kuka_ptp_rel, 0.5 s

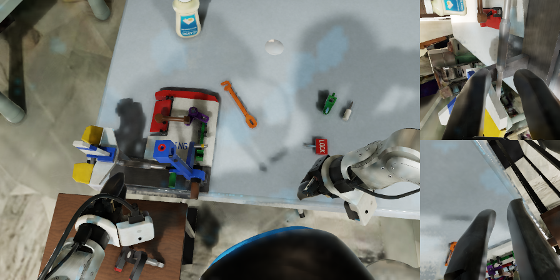R joints -84 -104 84 -35 -71 -50 4, 183 -171 73, 15 30 -94, -51 84 18, 20. L joints -31 90 -51 -35 12 17 5, 289 142 94, 76 -43 -48, -43 22 -88, 19. Camera 111 33 661, 33 -11 -94, -32 -95 0

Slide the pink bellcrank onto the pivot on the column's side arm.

R: PTP_REL {A1 0.28, A2 -4.43, A3 -0.93, A4 3.98, A5 -10.11, A6 -15.90, A7 -4.10}
R: GRIP(18.4)
L: GRIP(19.7)
